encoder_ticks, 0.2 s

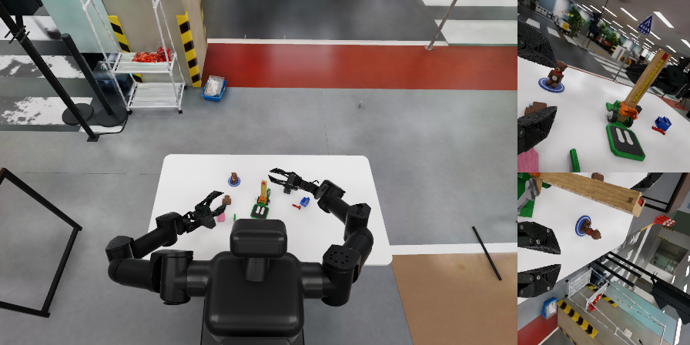R joints -58 -35 89 -54 -35 -30 16, 615 -64 123, 52 79 -32, 81 -35 47, 17. L joints -26 60 -65 -91 -9 -14 13, 494 170 80, 72 -63 -29, -53 -22 -82, 59. Camera -189 -4 1384, 54 0 -84, 1 -100 1
1386,1653,3061,1436,1644,1708,2234,17,1752,2734,1305,1016,1950,1888,2191,59

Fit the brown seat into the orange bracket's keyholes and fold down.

1386,1653,3061,1436,1644,1708,2234,16,1786,2717,1314,1019,2026,1886,2228,60
